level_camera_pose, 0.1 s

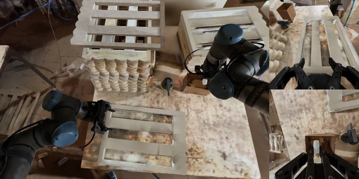R 345 700 372, 11 99 -2, -97 12 21, 22. L -126 746 166, 58 81 -6, -11 0 -99, 87. Camera 829, -2 91 41, 100 2 0
R586675343511599498403512521022 L469686292558581494489500401087

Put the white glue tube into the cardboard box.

R586679343512599497403512521000
